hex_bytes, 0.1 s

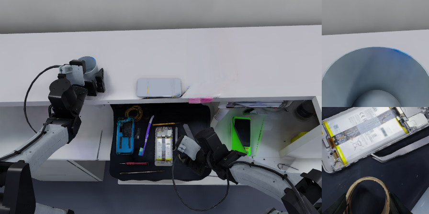R 74 833 226, -52 81 28, 47 0 88, 41. L -273 637 481, 9 19 98, 100 0 -9, 98. Camera 1014, -2 89 46, 100 2 0

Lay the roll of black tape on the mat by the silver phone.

7F08078207F380A808A00800800800800800800000
